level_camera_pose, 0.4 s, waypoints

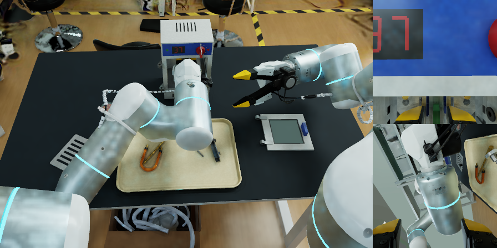R 146 639 622, -93 -5 -36, 7 95 -31, 79. L 3 708 857, -6 3 100, 100 0 6, 29. Camera 857, 1 79 62, 100 -1 0
R536660405407495464507595469079 L501677464494503600600500506029

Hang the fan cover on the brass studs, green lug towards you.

L501677460494503600600499506031
